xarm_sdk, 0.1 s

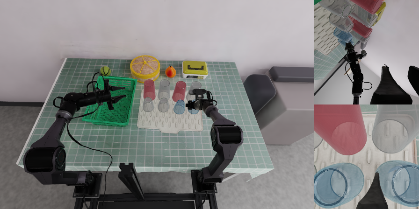R 426 -301 63, 55 -1 -83, -1 -100 1, 64. L 360 115 282, 48 -83 -29, 63 9 77, 33. Camera -147 -25 926, 56 -4 -83, -3 -100 3
right.set_servo_cartesian([425.9, -300.9, 63.5, 179.6, -33.7, -0.4])
right.set_gripper_position(542)
left.set_servo_cartesian([360.5, 114.7, 282.0, 110.8, 34.1, 42.3])
left.set_gripper_position(284)

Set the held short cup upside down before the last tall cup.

right.set_servo_cartesian([427.5, -300.8, 58.7, 180.3, -33.8, -1.1])
right.set_gripper_position(394)
left.set_servo_cartesian([360.5, 114.6, 282.1, 110.8, 34.1, 42.3])
left.set_gripper_position(287)
